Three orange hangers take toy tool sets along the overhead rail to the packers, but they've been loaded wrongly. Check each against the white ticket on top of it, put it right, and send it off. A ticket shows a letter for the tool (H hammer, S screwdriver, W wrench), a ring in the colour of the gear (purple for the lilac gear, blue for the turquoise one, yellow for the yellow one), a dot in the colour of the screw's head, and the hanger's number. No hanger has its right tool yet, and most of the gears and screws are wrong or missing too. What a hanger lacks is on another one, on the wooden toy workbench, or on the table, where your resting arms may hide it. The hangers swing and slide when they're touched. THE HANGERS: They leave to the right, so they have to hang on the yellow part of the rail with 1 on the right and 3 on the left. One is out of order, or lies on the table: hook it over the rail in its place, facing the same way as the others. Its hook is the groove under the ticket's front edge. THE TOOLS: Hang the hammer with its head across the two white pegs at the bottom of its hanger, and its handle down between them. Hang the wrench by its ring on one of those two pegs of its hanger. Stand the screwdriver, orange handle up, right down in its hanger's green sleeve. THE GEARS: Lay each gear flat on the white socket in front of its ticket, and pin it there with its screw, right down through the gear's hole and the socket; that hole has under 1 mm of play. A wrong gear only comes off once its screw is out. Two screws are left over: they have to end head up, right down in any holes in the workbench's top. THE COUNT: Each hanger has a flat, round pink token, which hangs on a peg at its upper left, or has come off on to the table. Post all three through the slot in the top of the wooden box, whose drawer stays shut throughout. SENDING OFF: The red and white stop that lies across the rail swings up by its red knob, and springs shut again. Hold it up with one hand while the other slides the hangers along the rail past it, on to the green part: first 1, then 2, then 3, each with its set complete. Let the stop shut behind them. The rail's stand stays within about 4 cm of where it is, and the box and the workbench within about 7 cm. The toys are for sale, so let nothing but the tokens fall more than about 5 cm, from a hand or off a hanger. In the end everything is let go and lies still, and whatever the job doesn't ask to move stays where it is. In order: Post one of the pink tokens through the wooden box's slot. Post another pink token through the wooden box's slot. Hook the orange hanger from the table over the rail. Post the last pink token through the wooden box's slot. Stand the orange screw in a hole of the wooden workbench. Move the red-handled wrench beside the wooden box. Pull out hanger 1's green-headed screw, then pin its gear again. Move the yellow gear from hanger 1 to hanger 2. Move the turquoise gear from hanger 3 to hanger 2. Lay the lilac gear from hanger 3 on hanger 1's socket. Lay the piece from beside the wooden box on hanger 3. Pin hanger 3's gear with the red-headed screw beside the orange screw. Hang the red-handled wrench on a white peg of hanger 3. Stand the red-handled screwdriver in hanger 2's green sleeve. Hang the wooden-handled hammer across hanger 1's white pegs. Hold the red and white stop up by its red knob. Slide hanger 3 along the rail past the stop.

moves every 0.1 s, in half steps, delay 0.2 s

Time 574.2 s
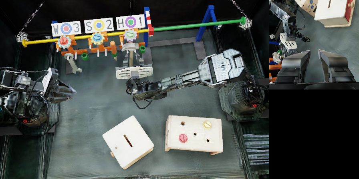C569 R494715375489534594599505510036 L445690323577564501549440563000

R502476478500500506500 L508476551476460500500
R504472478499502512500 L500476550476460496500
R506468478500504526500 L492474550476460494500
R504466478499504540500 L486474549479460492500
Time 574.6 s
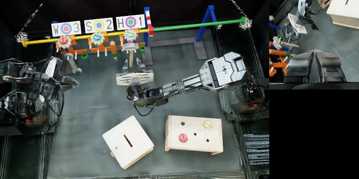C569 R494714370488533594599506510037 L447687332574566510533451581000

R507468486501502544500 L484472551479460492500
R508472495501502544500 L482474549479460492500
R508476499499502544500 L478474549479460492500
R506476498499500546500 L476476546478460494500
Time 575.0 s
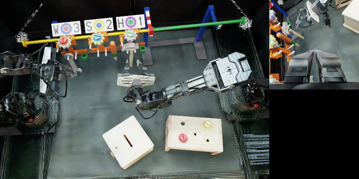C569 R495710367483529594595531508037 L444682341573565520509461592000

R508476497499500544500 L474476546479460492500
R508476497499500544500 L474476546479460492500
R508474497499500544500 L472476546479460492500
R510476499499500546500 L473476544481462493500
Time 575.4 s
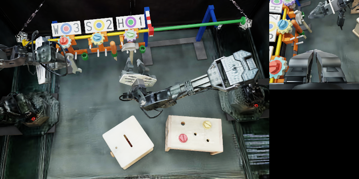C569 R496706366477525594582557506037 L440678349570565529484474595000

R510474497499498546500 L471478544481460491500
R510474497499498544500 L471478544481460491500
R512474499501500544500 L468480546481460489500
R512472497501500544500 L466482546481462489500
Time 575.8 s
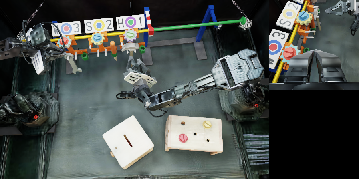C569 R497703366471518594563578505037 L435674357565566538460487591000

R514470499501500546500 L464484545481460489500
R516470499501500546500 L464484545481460489500
R512478501500500528500 L478490528488476493500
R512480501500500524500 L480494527490478495500
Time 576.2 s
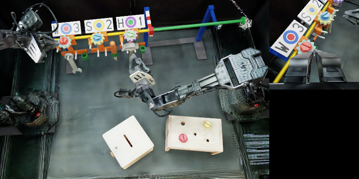C569 R499699366468509594538592504037 L429672366559566546438501579000

R512482501498500528500 L480494527488478493500
R510480499500500530500 L478492528488476493500
R510486501501500518500 L482494521492484495500
R508488501499500516500 L487494515494488498500
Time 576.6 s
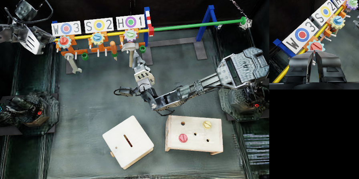C569 R500697366467505594523597504037 L425671371555568549428508569000

R510488501499500516500 L489496513494488496500
R510488503499500516500 L489496513494488496500
R508490501499500516500 L489494513494488496500
R508490501499500516500 L489496513494488496500
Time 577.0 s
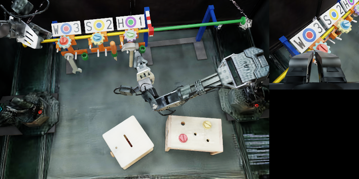C569 R501696366467502594515599503037 L423670373553569550423512563000

R508488501501500516500 L489494513494488496500
R508490501501500512500 L491494511494490496500
R508494501499500508500 L494496504496496498500
R506494500 L496496502
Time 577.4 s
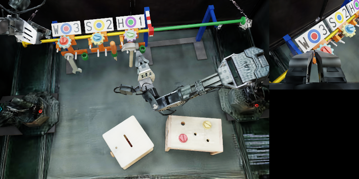C569 R501695366467499594507600503037 L421670376551569551420517557000

R506496500
R506496500 L500496498
R504496500
R504496502
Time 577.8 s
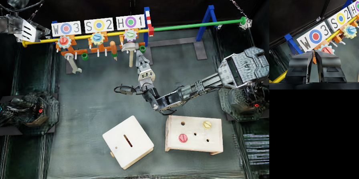C569 R501695366467499594506600503037 L421670376551570551419518556000

R504496500
R506498500
R504496502
R504496502
R504496502
R504496502
R504496500
R504496500
R504496502
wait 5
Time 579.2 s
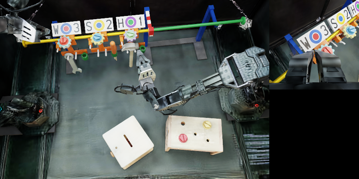C569 R502694366466499594505600503037 L421670376551570551419517556000

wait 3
R504492500499500516500 L487498517492486495500
R508488501498498532500 L476496532485474491500
R512482501499498540500 L465498543479464486500
R512480503501498542500 L460502547477460484500
R514480501501498542500 L471526540481468485500
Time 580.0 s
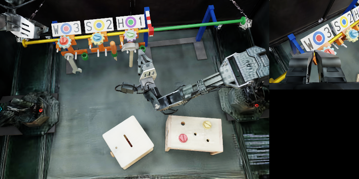C569 R503692366466495594489599501037 L418669380548571552414524546000

R514478501501498544500 L482552531483474487500
R516478505501498544500 L493546517489484491500
R514478505501498544500 L497530508492492495500
R516478505501496542500 L498516502496496498500
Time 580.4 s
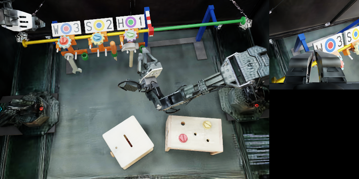C569 R505689366467486593461592500037 L414673386545572553411534529000

R516478505501496542500 L496514502
R517478507501498542500 L496512500
R517480507501498542500 L496512500
R517480509501498542500 L496514500
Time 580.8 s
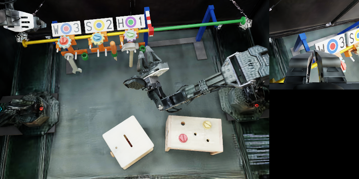C569 R507686366469478592437577497037 L414674386545572553411535529000

R519480511501498544500 L496514500
R517482509501498542500 L496510500
R517486509501498542500 L498510500
R516488507501498542500 L496510500
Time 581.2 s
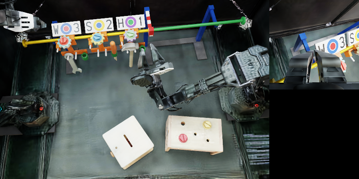C569 R510682367474471592417556494037 L414674386545572553411535529000

R515488509499498542500 L496510500
R513488509501498540500 L496512502
R513490511501498540500 L496510500
R511490515501498542500 L498510500
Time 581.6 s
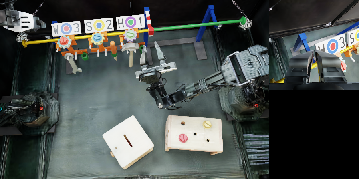C569 R513679367480465591405531491037 L414674386545572553411535529000

R509492515501496542500 L496512500
R504500522502498528500 L496512500
R500504526501502516500 L496512500
R496506528501502508500 L496512500
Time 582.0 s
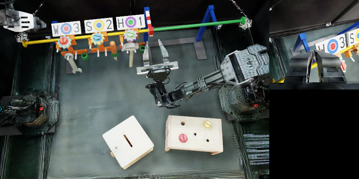C569 R515677369486461591401506487037 L414674386545572553411535528000

R496506524502502506500 L496512500
R496506522 L496512500
R494508522500502504500 L498510500
R494510522 L496512500
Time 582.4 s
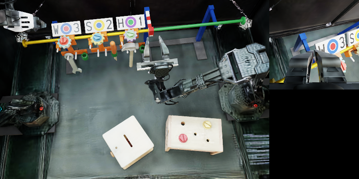C569 R516677373489459591401500487037 L414674386545572553411535528000

R495508518500502502500 L496512500
R495508514 L498510500
R494508506 L498512500
R496506506 L496512500
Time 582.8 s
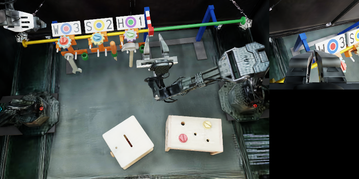C569 R516677375490459591401497487037 L414674386545572553411535528000

R496506506 L496512500
R496506506 L496512500
R496504506 L496512500
R496506506 L496512500
R496508506 L496512500
R496508506 L496512500
R496504504 L496512500
R498504504 L498512500
R496504502 L496512500
